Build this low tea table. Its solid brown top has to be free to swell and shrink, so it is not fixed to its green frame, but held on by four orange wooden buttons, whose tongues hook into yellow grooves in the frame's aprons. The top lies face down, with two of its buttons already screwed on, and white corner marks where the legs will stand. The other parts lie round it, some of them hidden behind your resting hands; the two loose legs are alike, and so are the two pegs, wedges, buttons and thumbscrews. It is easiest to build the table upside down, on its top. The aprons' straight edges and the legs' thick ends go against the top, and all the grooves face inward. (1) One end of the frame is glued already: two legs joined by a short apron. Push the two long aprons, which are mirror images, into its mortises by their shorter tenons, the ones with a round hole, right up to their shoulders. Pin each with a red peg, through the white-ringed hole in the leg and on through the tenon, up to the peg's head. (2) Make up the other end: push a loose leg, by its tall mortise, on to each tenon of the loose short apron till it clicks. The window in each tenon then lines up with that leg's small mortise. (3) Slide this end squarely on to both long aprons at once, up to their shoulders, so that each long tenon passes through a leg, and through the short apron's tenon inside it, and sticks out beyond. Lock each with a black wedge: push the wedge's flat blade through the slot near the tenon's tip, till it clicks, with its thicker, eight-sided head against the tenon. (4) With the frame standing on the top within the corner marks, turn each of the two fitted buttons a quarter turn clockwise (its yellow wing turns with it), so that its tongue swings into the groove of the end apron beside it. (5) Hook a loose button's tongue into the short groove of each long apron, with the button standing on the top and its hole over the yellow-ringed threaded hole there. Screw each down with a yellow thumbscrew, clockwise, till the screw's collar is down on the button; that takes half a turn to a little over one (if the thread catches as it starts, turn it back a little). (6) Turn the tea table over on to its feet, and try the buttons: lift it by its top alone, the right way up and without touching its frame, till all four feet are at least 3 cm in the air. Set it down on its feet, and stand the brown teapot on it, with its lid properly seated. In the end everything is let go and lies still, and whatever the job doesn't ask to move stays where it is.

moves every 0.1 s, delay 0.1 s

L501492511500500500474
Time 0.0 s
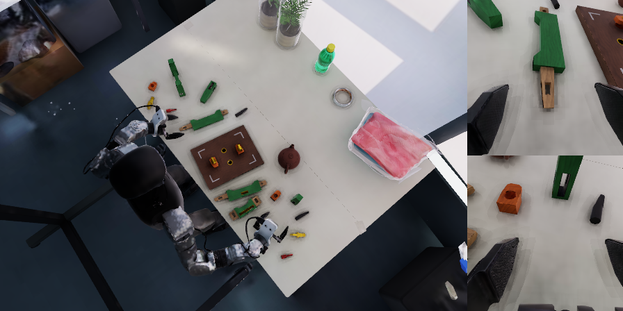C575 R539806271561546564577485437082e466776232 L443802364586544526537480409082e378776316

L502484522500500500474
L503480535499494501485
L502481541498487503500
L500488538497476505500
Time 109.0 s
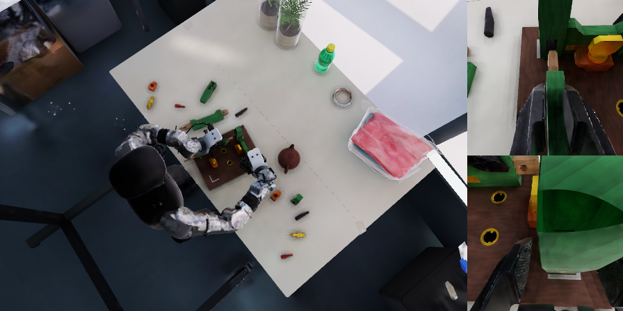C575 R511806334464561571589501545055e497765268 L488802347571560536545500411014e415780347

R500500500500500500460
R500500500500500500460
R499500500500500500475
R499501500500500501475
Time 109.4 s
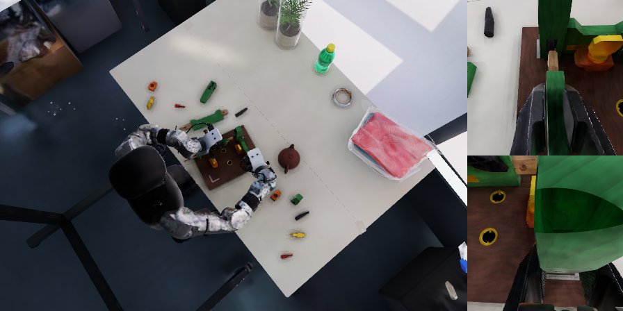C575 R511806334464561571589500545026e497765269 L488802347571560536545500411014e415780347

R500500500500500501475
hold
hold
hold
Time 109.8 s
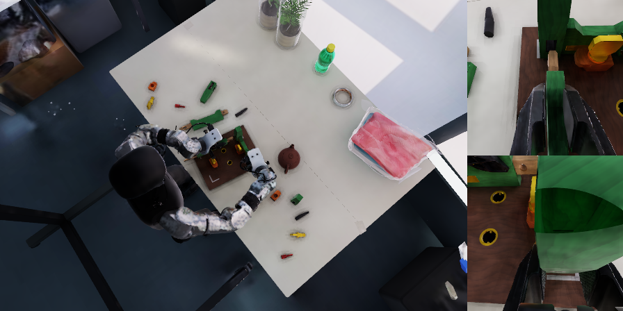C575 R511806334464561571589501546026e497765269 L488802347571560536545500411014e415780347

hold
L502500501
L504500502
L506501503
L506501503
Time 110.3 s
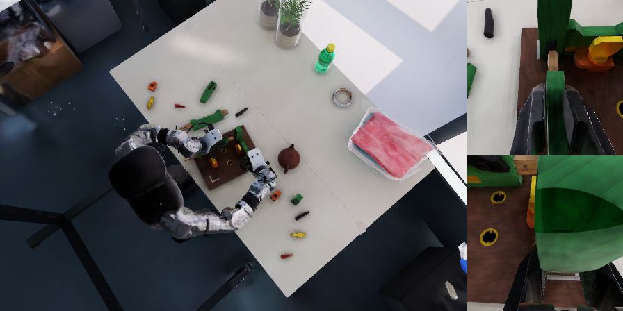C575 R511806334463561571589501545026e497765269 L489802347572560536545500410014e416780347

L506500503
L506501503
L506501504
L506501504
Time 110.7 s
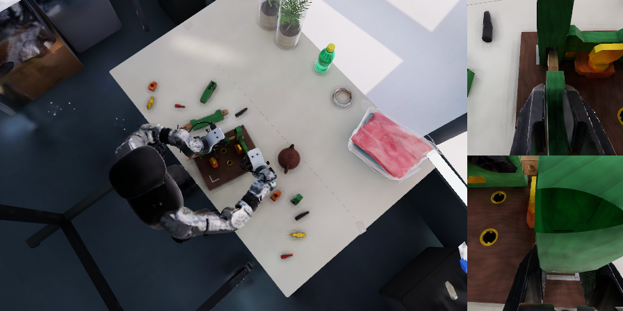C575 R511806334463561571589501545026e497765269 L491802348572560535544500410014e417780348

L506501504
L506501504
L505501503
R498501499 L503501502
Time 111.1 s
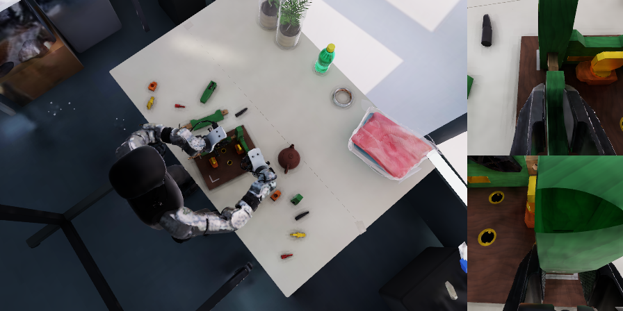C575 R511806334464561571590501544026e497765269 L493802349572560536545500411014e419779348

R498500499
R497500499
R497501499
R497500500
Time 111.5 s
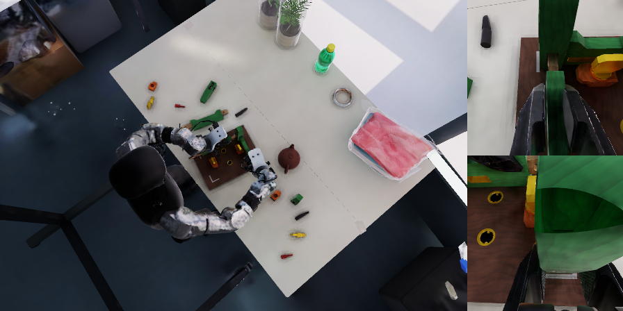C575 R511806334464561571590501544026e497765269 L493802349572560535545500410014e419779348

R499500501
hold
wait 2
L504500502
L508500504
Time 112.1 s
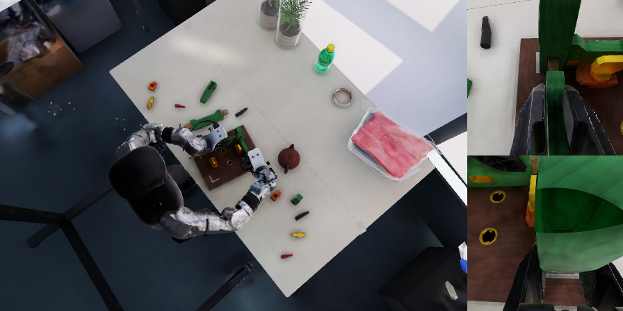C575 R511806334464561571589501545026e497765269 L493802349572560536545500410014e420779348

L507500504
R499500500 L507500503
R498500500 L507500503
R498500500 L508500503499500499490
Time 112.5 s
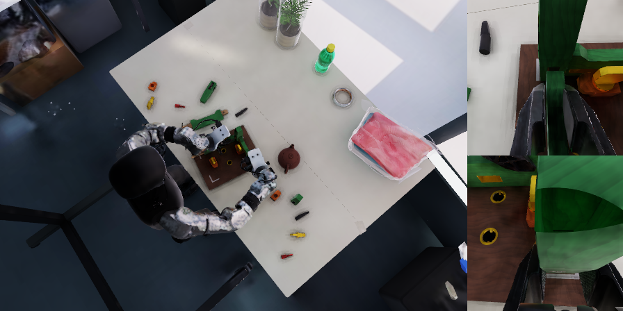C575 R511806334463561571589501545026e497765269 L496802350571560536545500411014e422779348

L506500502
R499500498 L505500501
R497500497 L506500501
R496500497 L505500501
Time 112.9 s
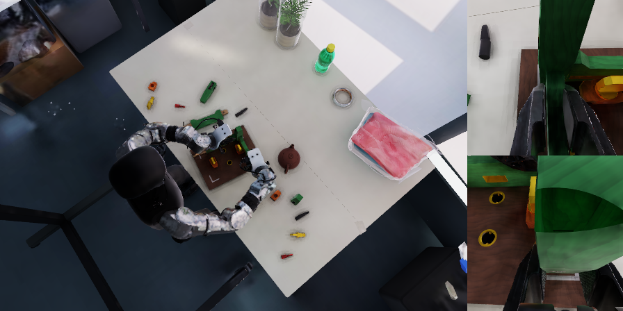C575 R511806334465561571590500544026e497765268 L497802352572560536545500411014e423778348

R496500498 L504499500
R497500499 L501499499
R498501500 L498499499
L499499499
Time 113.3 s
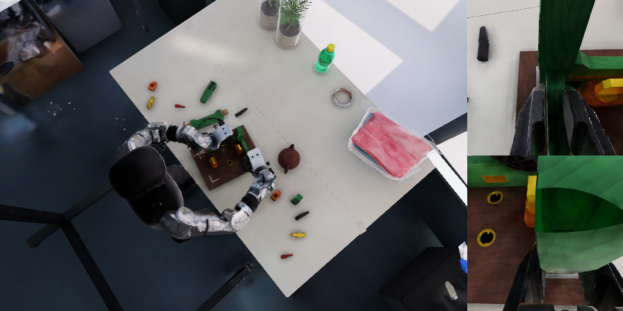C575 R511806334466561572590500543026e497765268 L498802352572560535544500410014e423778348

hold
R498500499
R498500499
R498501499
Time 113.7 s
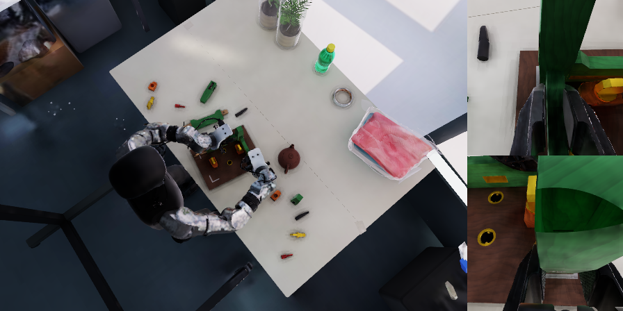C575 R511806334465561571590501544026e497765268 L498802351572560535545500411014e423778348

R498500500
hold
R498500499
L500500499500500500524
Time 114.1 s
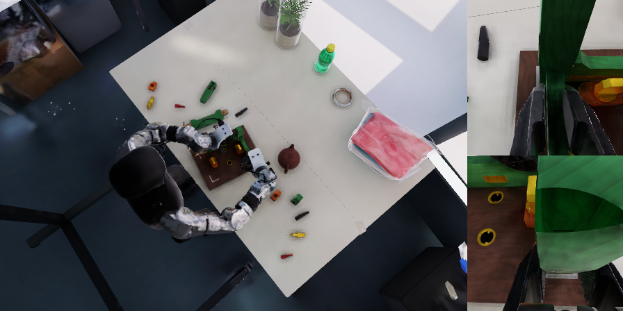C575 R511806334465561571590501544026e497765268 L498802351572560535545500411014e423778348

R498500500 L500500499500500500524
L500499499500500499518
R503500500 L501496501
R503500500 L501491501
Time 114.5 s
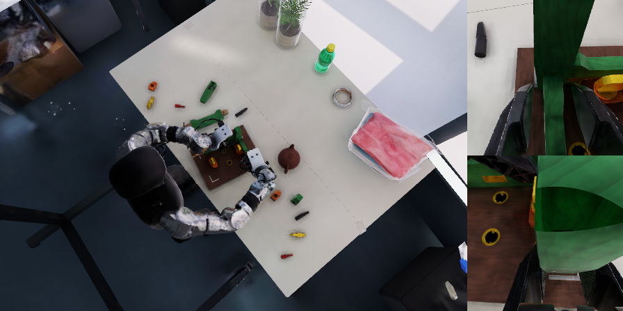C575 R510806334462560570589502546026e497765269 L498803351571561535544499410036e423778348

R503500500 L501485501
R503500500 L501482500
R503500500 L500482499
R503500500 L500488499
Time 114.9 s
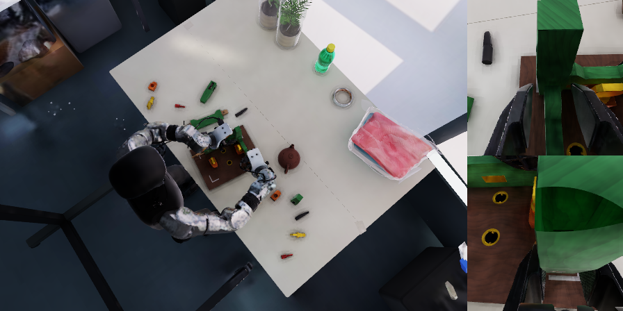C575 R510806334462560570589502546026e497765269 L498798351572560536545500411036e424778349

R502500500 L500494499
R502500500 L500497500
L500498499
L500498500
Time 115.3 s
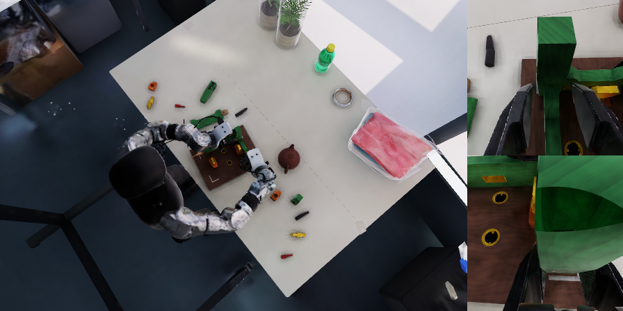C575 R510806334462560570589502546026e497765269 L498796351572560536545500411036e425777349

L501498500
hold
hold
hold
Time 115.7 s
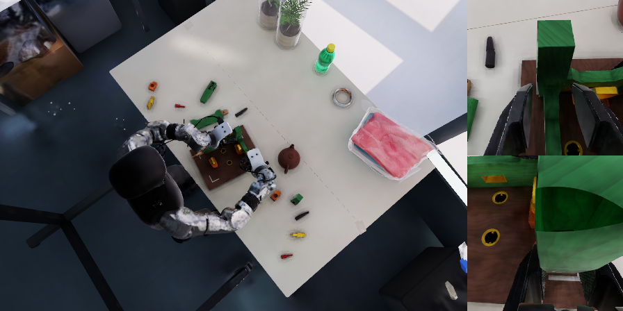C575 R510806334463560570589501546026e497765269 L498796351572560535544499410036e424777350

hold
L489498506500503502507
L477497512500506504507
L463495518499509506500
L457494518498510506500
L451492521498510505500
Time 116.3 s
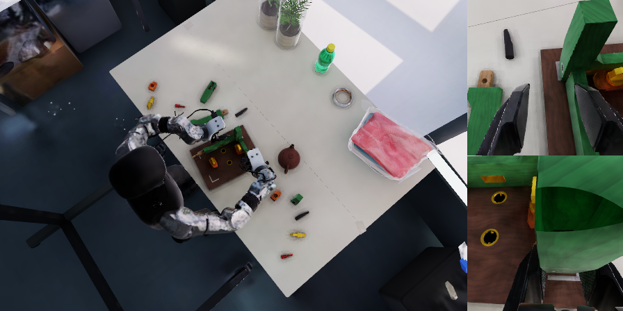C575 R510806334463560570589501546026e497765269 L488795357570564532539503408043e416773354

L450491522497510505500
L449490524498510505500
L450489525498511504500
L450489529499511504500
